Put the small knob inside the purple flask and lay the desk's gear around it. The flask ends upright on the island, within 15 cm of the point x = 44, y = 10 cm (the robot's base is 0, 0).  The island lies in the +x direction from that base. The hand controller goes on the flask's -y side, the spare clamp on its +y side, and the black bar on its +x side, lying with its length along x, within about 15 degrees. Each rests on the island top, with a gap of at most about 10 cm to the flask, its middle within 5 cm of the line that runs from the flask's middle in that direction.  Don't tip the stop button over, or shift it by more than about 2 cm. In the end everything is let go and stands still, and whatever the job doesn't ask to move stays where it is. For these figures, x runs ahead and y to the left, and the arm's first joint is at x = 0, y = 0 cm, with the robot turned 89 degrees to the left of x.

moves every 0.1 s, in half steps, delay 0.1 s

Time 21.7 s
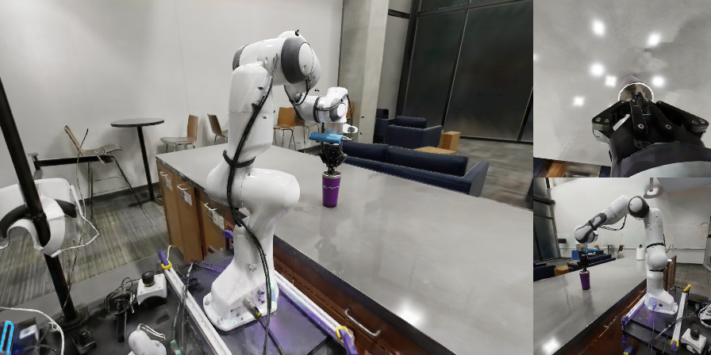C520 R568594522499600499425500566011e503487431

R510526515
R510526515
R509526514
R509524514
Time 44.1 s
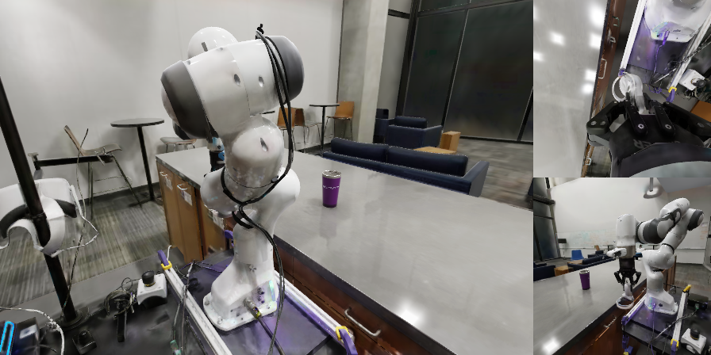C520 R459596468498600499438498422034e489499356

R603518541503528495490
R607518538503528495490
R606518535503528495490
R608518532502528496490
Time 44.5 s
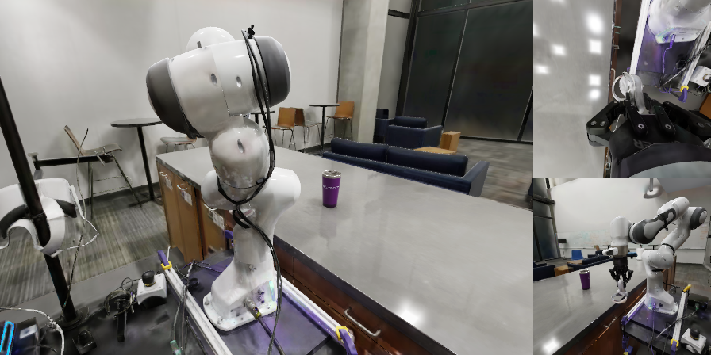C520 R472596472499600499427498431034e483499357

R609518530502528496490
R609518528500528496490
R611518525500528496490
R612518523500528496490
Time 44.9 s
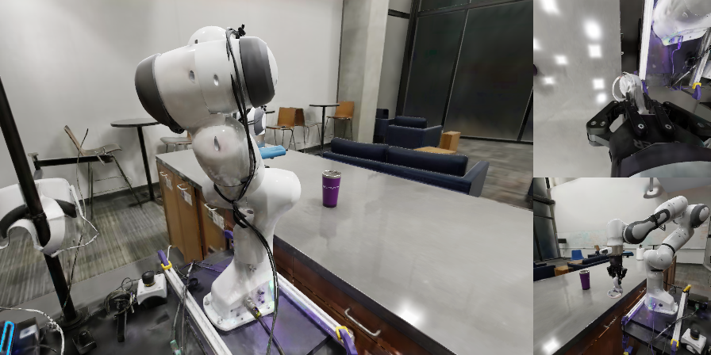C520 R487596474498600499418498443034e478498359

R610516524500528496490
R610514522500526496490
R612512523498526495490
R612512523498526495490
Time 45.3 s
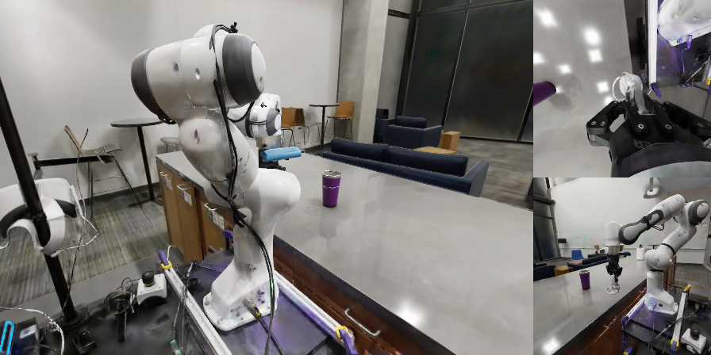C520 R501597475498600500411499455034e474496364

R612512523498526495490
R615514522497528496490
R613514521497526496490
R616516520497528496490
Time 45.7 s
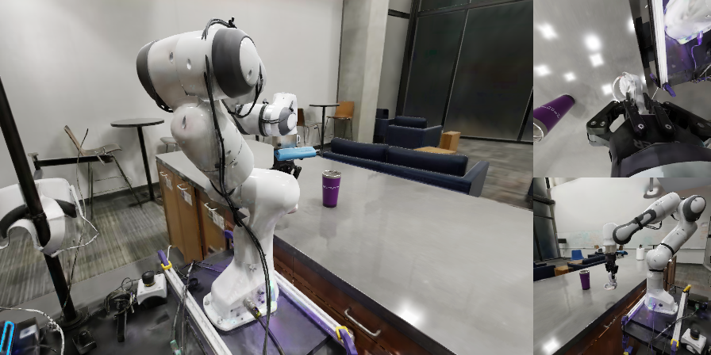C520 R515596477499600500405499468034e472492371

R616516520497528496490
R614518519496528495490
R616518520496528495490
R616518520496528495490
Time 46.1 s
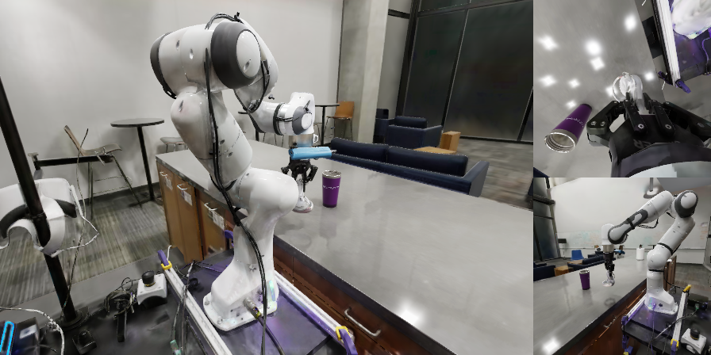C520 R530596478499600501402499480034e473488380

R616520520496530495490
R616520520496530495490
R618522521496530495490
R617522523496530495490
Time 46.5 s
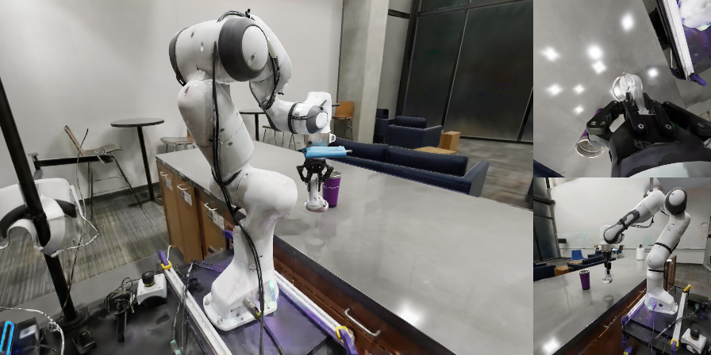C520 R544596479499600501400499493034e477485390

R617522527496530495490
R617524530496532495490
R615524531496530495490
R613524539496530495490
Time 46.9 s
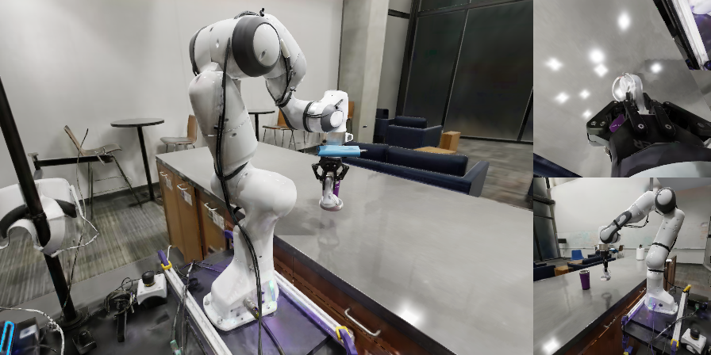C520 R558595481499600501400499507034e484482399

R612524545495530497490
R609524550495530497490
R603526561495530497490
R596530571495528497490
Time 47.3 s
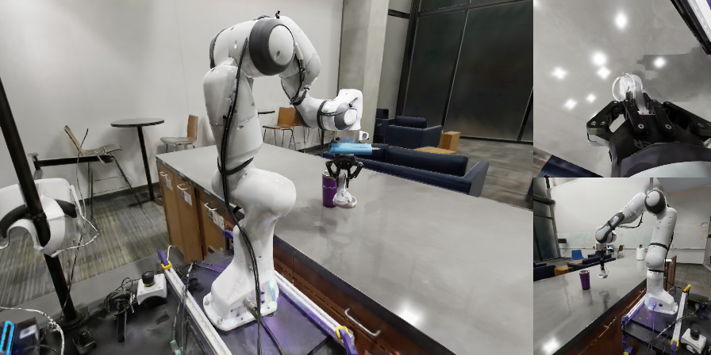C520 R572594485500600501402500521034e492482408

R585532574494526499490
R569554563496522500490
R551572549495518502490
R532570535496512503490
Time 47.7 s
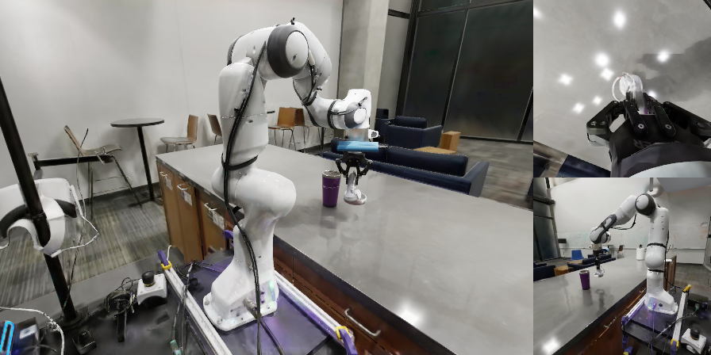C520 R583595493502600500405502531034e501484418

R521574525497508501490
R514570521500506500490
R511564517501506498490
R508560515501506498490
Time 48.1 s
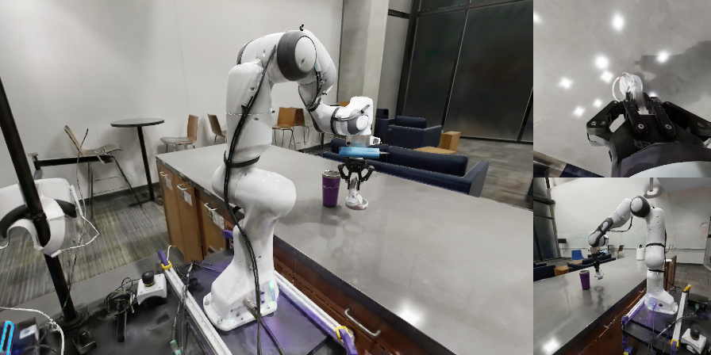C520 R586602495500600498406501533034e505485423

R506558514
R504556514
R502556513
R501552512
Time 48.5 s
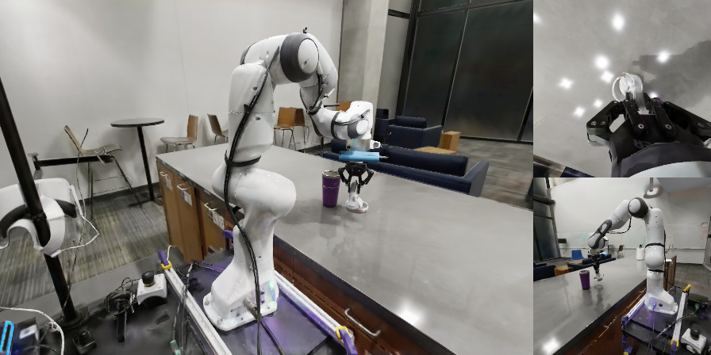C520 R586606496501600498406501533034e507486425

R499552511
R500552509
R498550508
R498546508
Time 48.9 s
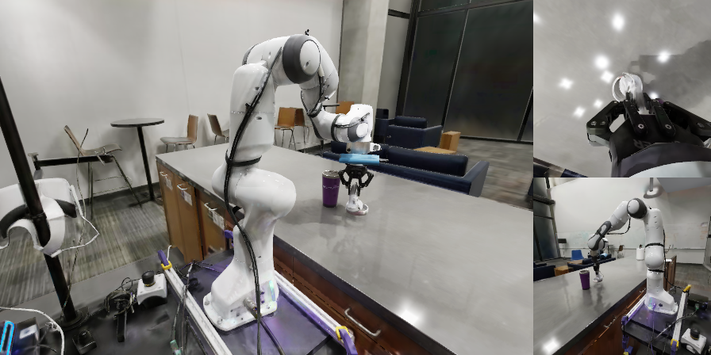C520 R587608496501600497406501533034e508487427

R498542508
R498538508
R498536508
R498534508
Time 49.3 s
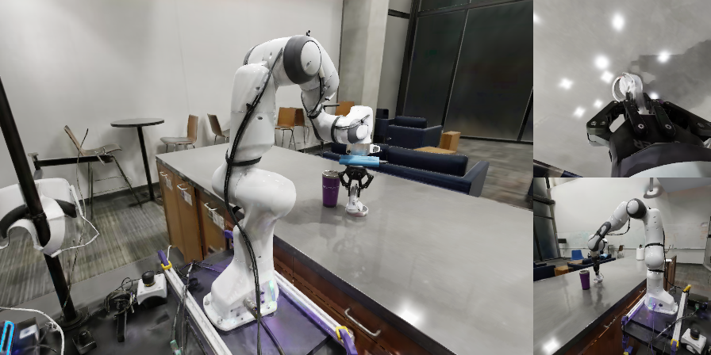C520 R587609496501600497406501533034e509487427

R498534508
R496530507
R496522507
R497510505
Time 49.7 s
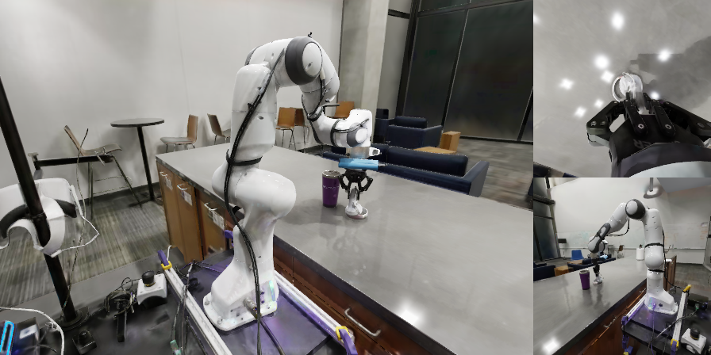C520 R587613497501600498406502535034e509488428

R496504503
R497504501
R498504499
R498504499
R498504499500500500534
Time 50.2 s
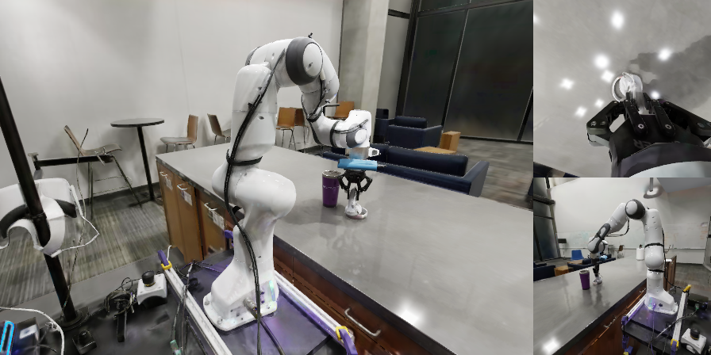C520 R587613497501600498407502535034e510488429

R498504499499500502534
R499504497499500502534
R501502498500500500527
R504496497500500500518
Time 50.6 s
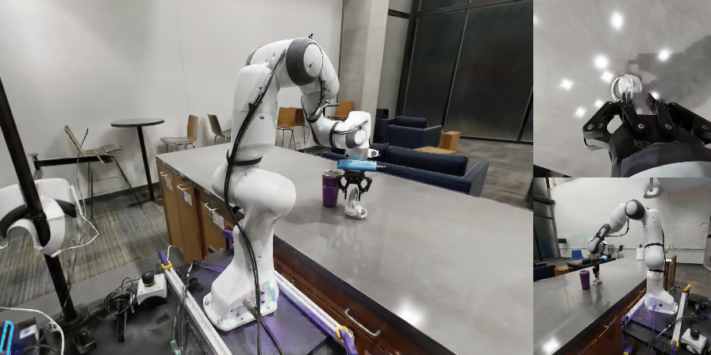C520 R586614497501600498406501535054e510488429

R504492497500500500509
R503492499
R503492499
R502492501
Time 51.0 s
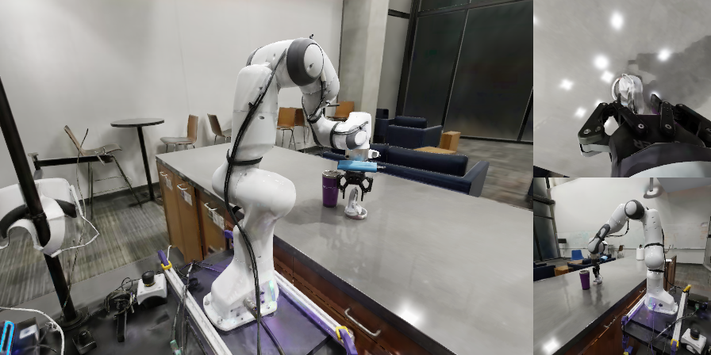C520 R586615497501600498407501536068e510488429

R500492500
R500492500
R498494499
R496496498
R496454498
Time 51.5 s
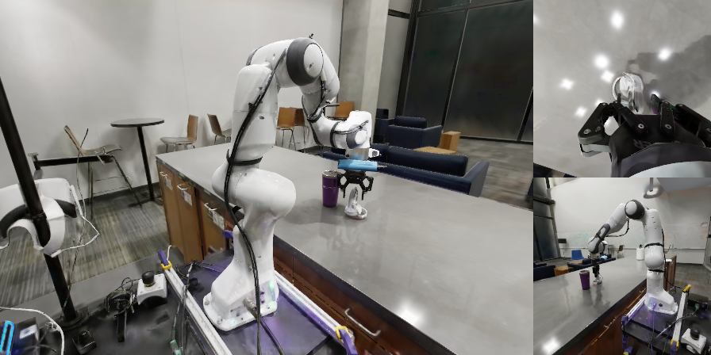C520 R587614498501600499407502536068e510488429

R496410498
R488372496
R483352493500496500500
R457382479500492500500
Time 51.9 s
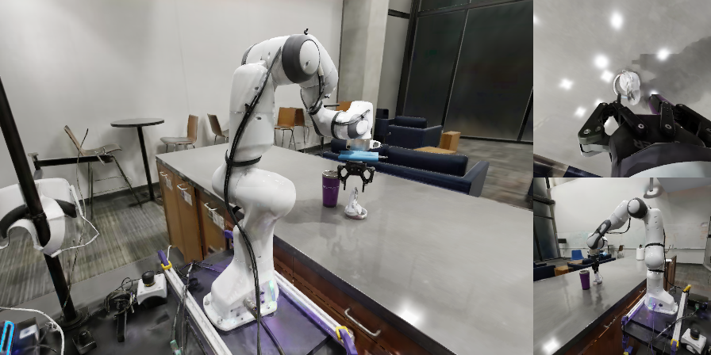C520 R587602498500600499407501536068e506486425

R434420467498488499500
R419456460497484501500
R408482456496482500489
R403494453496482498489
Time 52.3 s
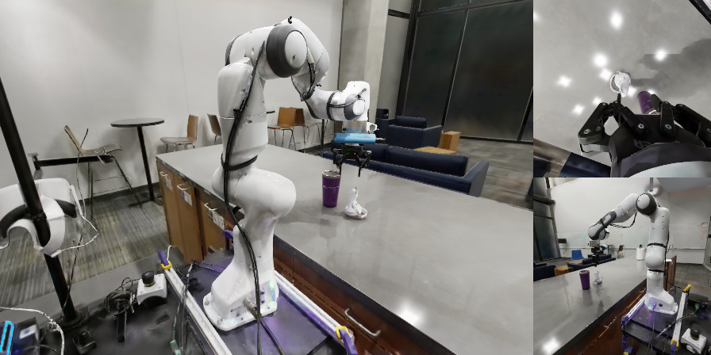C520 R579588496500600500405500532067e498483416

R399498451496482498492
R395500454498482499500
R395502459499480497500
R396502461499482497500
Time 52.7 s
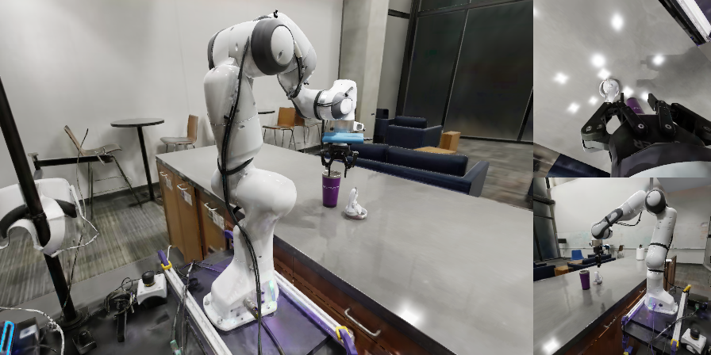C520 R565587492499600500403499525057e490482407

R394506465499482497500
R395506467499482497500
R396508470499484497500
R395508472500486500500
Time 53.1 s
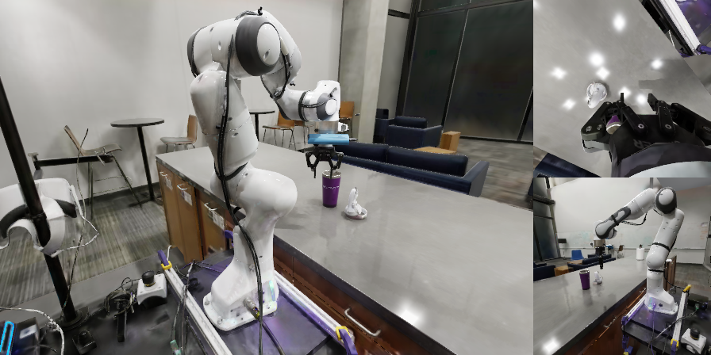C520 R551587488500600499401500517057e482483398

R393508476500486500500
R392508477502488501500
R391508479502488501500
R391510479502490501500
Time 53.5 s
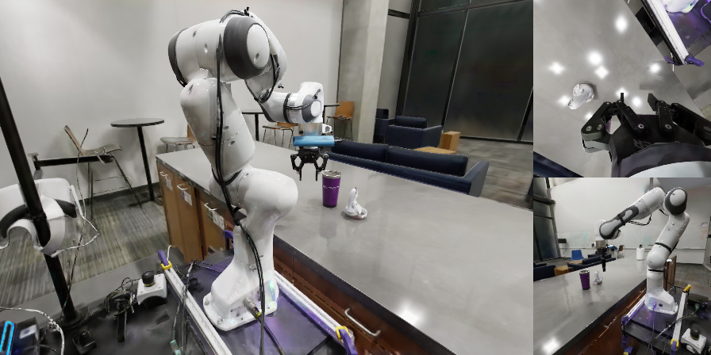C520 R536588486500600499400500508057e476485389

R391508479502490501500
R393508480503490499500
R393508480503490499500
R394508478502490501500
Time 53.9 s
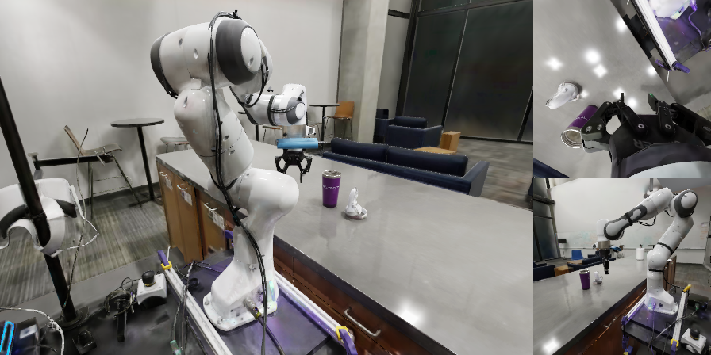C520 R521590484500600499400500502057e472488380

R394508478502490501500
R394508478502488501500
R396506479502488501500
R396506479502488501500
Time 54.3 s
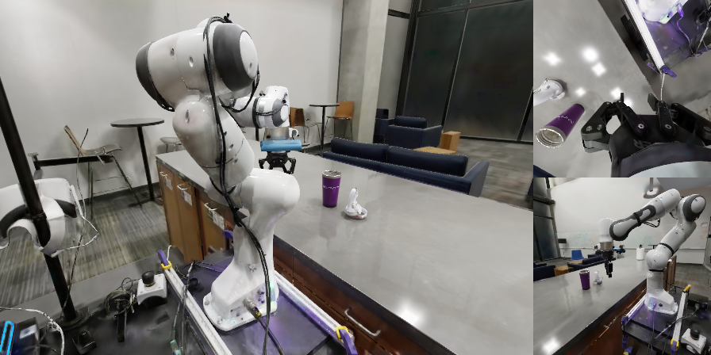C520 R506591482500600499400500495057e471492372

R397506477502490501500
R397508477502490501500
R398508476502490501500
R399508474504488502500
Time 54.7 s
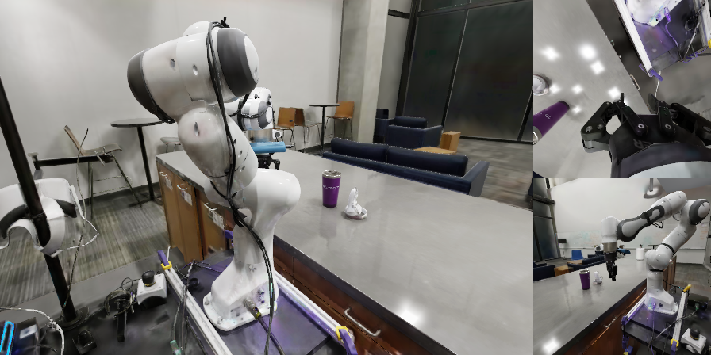C520 R491592480500600499401500489057e472495365

R399506472504488502500
R400506470502488501500
R401506469502488501500
R402506467502488501500
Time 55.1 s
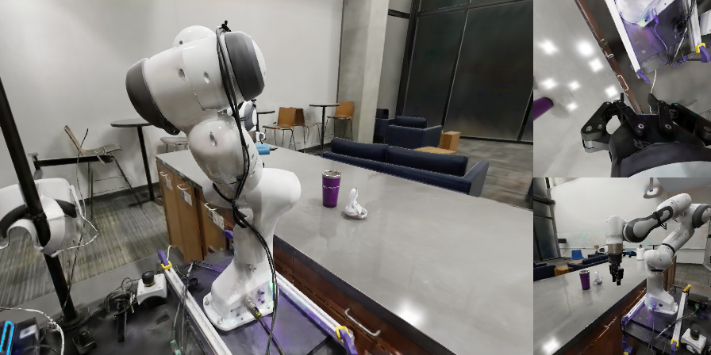C520 R477593477500600500402500482057e474498360

R402506462502488501500
R403506461502488501500
R404506459501488503500
R407506453501488503500
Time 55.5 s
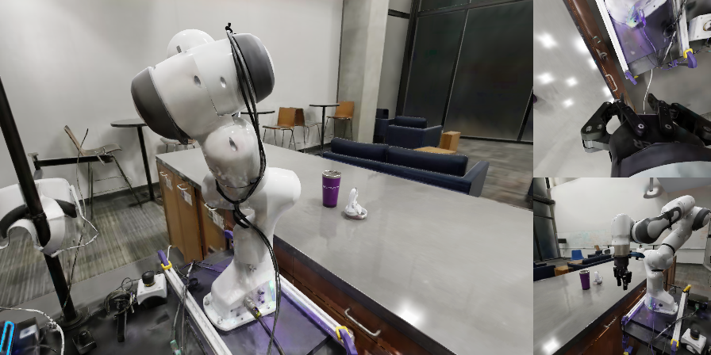C520 R462594472500600500403500475057e478500356

R410506448501488503500
R411506446501488503500
R414506439503488504500
R420504433503488504500e543532461
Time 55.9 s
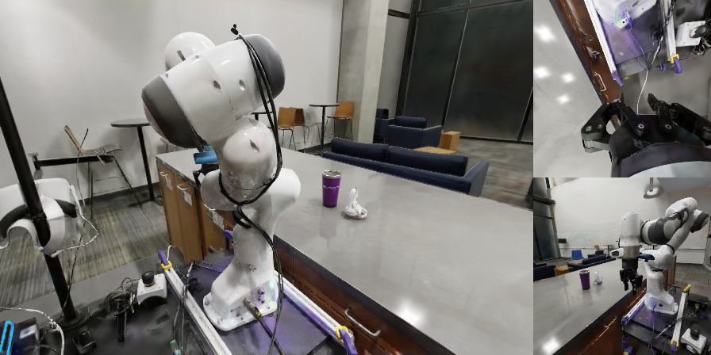C520 R449596466499600500405500468057e483502353

R424504429504490502500e546536461
R432504423504490502500
R436504419505490503500
R440504417504488505500
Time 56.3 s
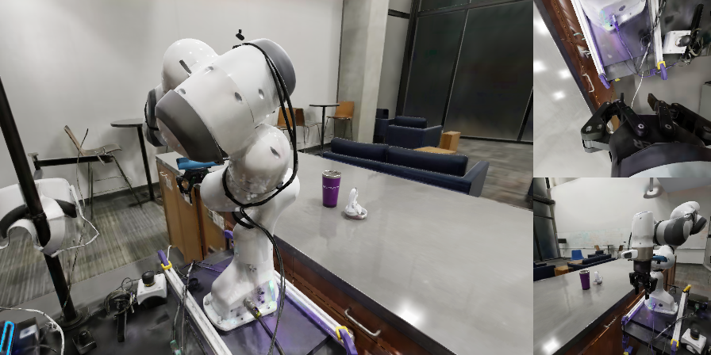C520 R437597456499600501408499462057e489505349

R444506414504488505500
R449506412504488505500
R452506411504488505500
R456508407506488505500e576556468
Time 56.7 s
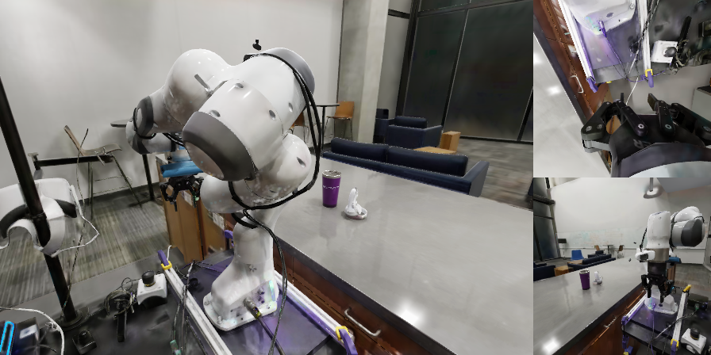C520 R428598444497600502410498456057e498510345

R459508406506488505500e578560471
R463510406506488505500
R468510406508488506500
R471510404508490506500
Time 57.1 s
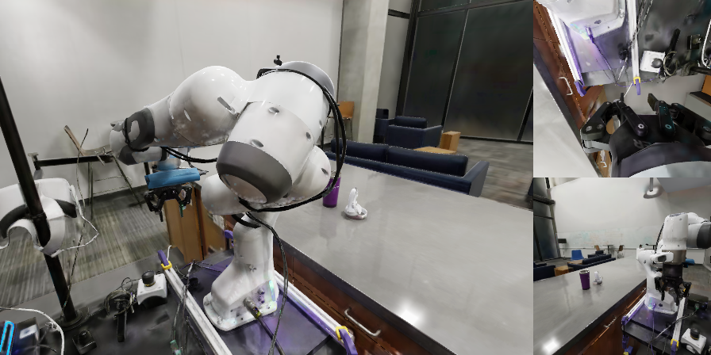C520 R421600431495600504414498449057e507516342

R474510403506490505500
R477512402506488505500
R477514402506488505500
R478516405506488505500e571550506
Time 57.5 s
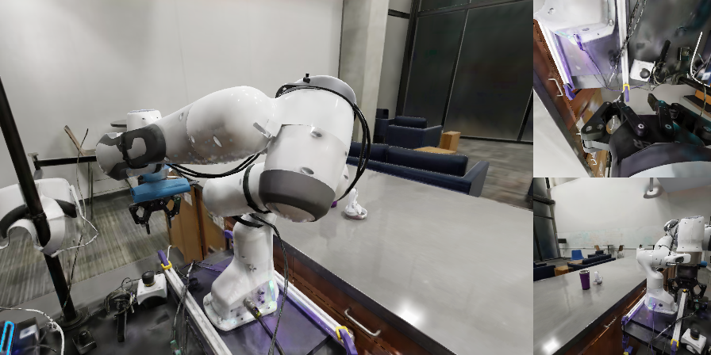C520 R417602417493600507417498444057e518522342

R476520404505488507500e564546507
R475520406505488507500
R472520406508488506500
R469522405508488506500
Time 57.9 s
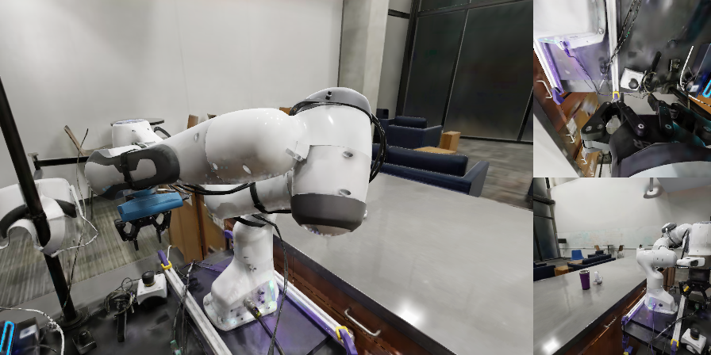C520 R414607404491599508421498439057e526527343

R464526404507488508500
R461528407507488508500
R460534409505488507500
R458538408505486507500
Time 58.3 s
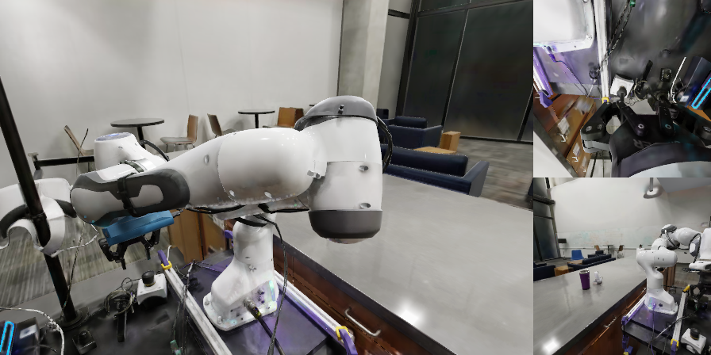C520 R411612391489599512425499434057e530531344

R459542406503486506500
R454546408502486505500
R448548410500488504500
R444550414500488504500
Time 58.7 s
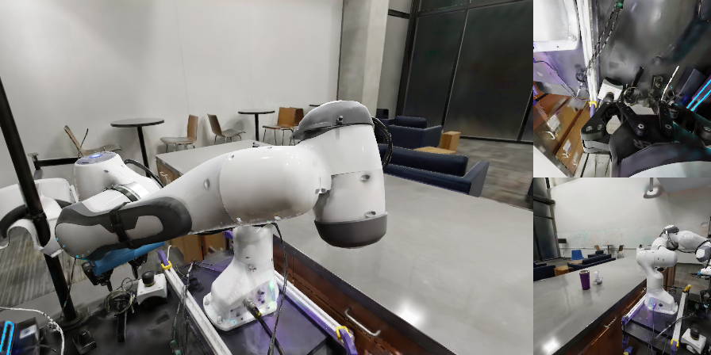C520 R406619380486598515430501429057e529532342

R432550423498490504500
R427548432496492503500
R427542441496492503500
R432534449495492502500
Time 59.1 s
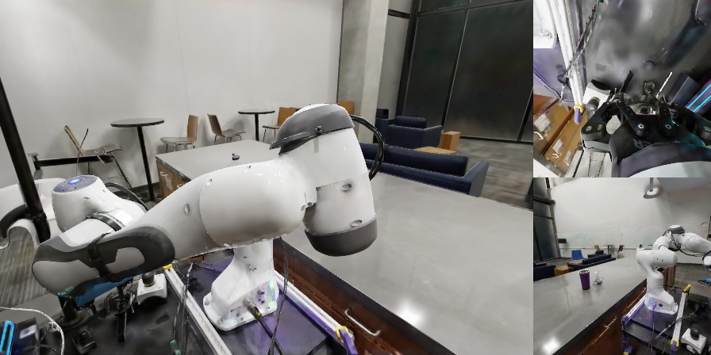C520 R400628372486598516433502426057e523533338

R448518457494492503500
R455512461494492503500
R461508462495492504500
R463508463495492504500
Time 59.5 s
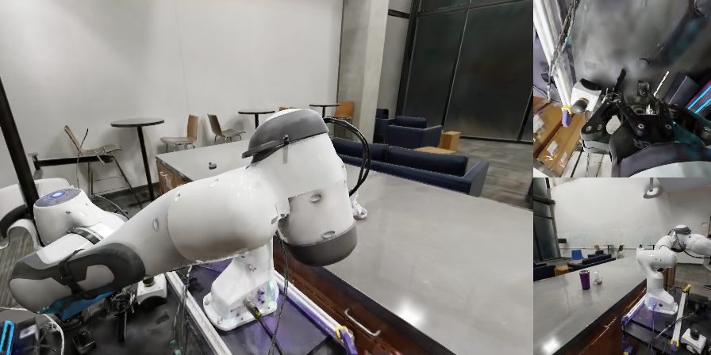C520 R394632369486598516434503425057e515534334

R465508464495492504500
R463506467495492504500
R465504468495492504500
R464502470495492504500
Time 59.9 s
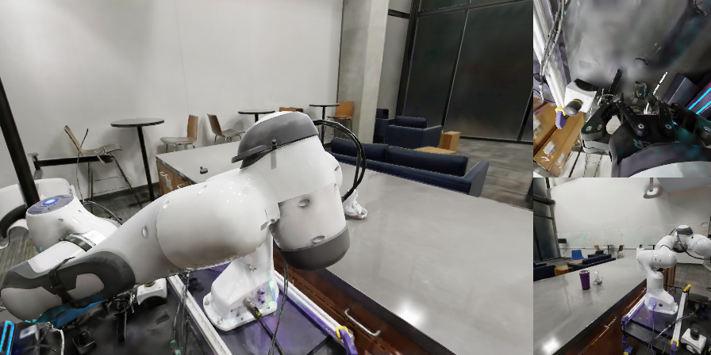C520 R392635368487598516434503425057e511535333

R465502468495492506500
R468498470495494506500
R474494473496494507500
R477492474497494505500
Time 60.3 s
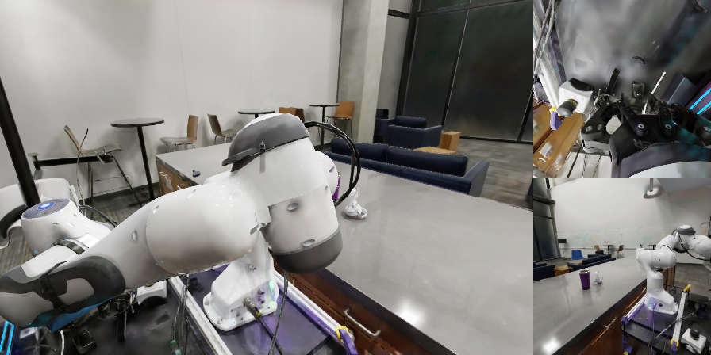C520 R390637367487598515435503424057e509535332

R479490475497494505500
R479490475497494505500
R479490475497494505500
R483492480495496504500
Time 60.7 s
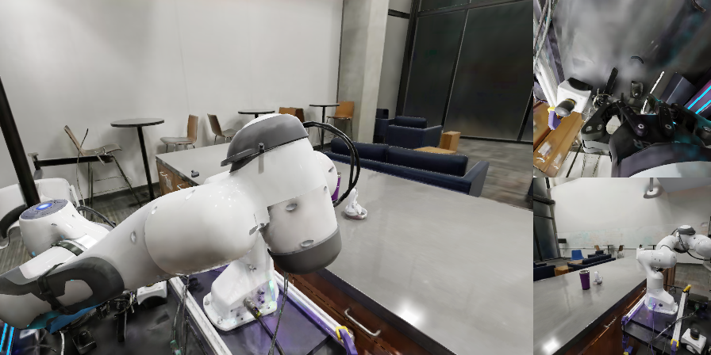C520 R389636366486598515436503424057e509535332

R490494485
R495498493
hold
hold
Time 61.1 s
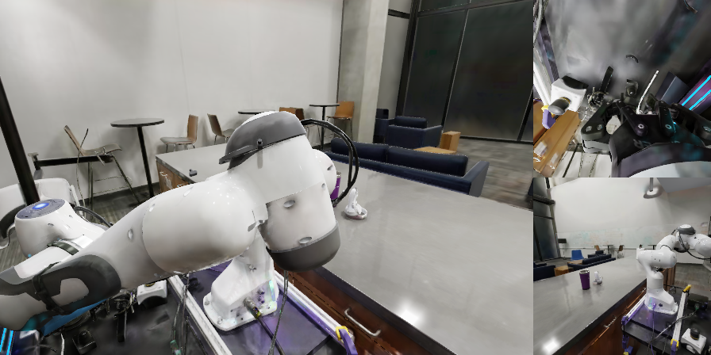C520 R387636364484598514437501423057e508534332

hold
hold
hold
hold
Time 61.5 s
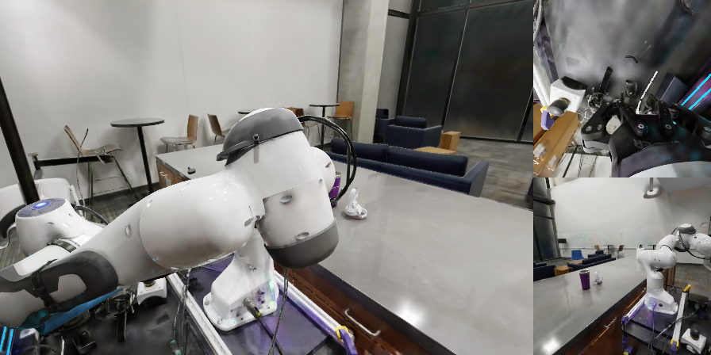C520 R387636363484598513437500423057e507533332

hold
R497524505
R494546511502502501500
R494546511
R491550513
R487546511
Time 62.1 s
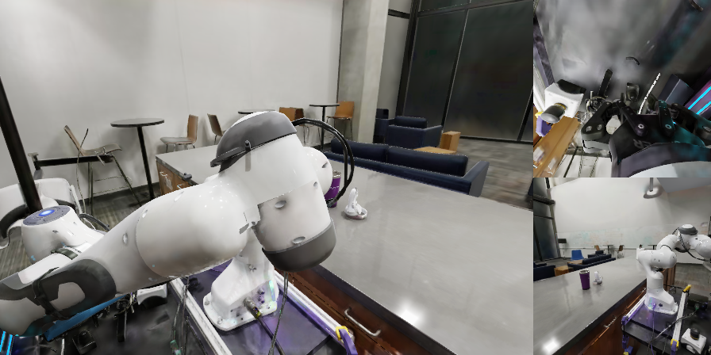C520 R387641364484598512436500423057e505534332

R485536510
R485530510
R485524510
R486524509
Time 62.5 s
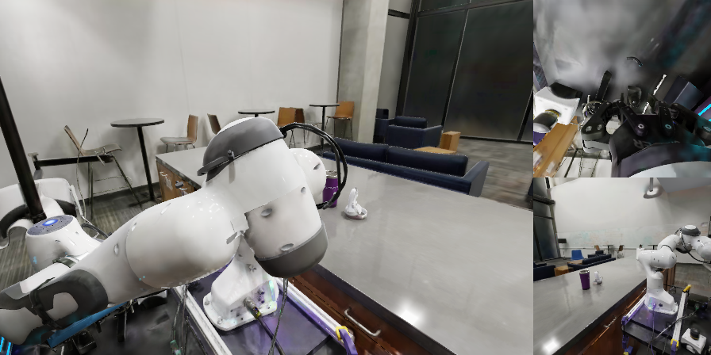C520 R386646365485598512436499423057e502536330

R488524510
R488524510
R487524511
R488520510
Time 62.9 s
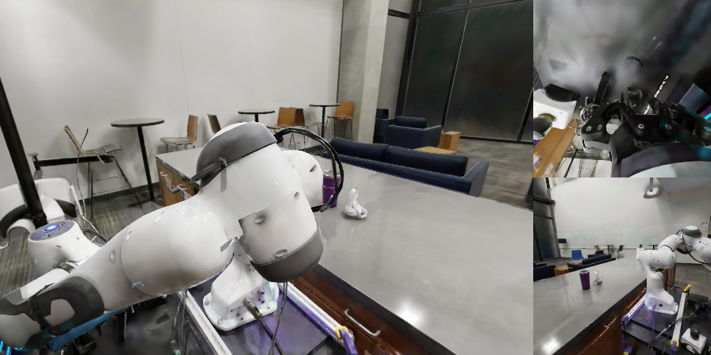C520 R386649365485598512436499423057e500537330

R487520511
R488520510e489522492
R488518510e489520492
R489512508
